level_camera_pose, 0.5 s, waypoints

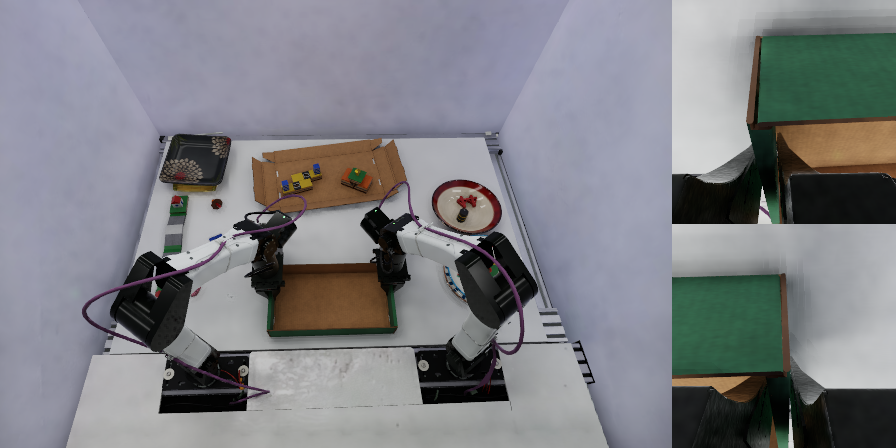R 146 931 356, 1 100 0, 100 -1 4, 8. L -161 918 337, 1 100 2, 100 -1 3, 9. Camera 953, 0 86 51, 100 -1 0
R536733339501600500600499504008 L460729334501600502600499503009

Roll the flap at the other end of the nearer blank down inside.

R537733337504600498600496503000 L460731332500600500600500503000
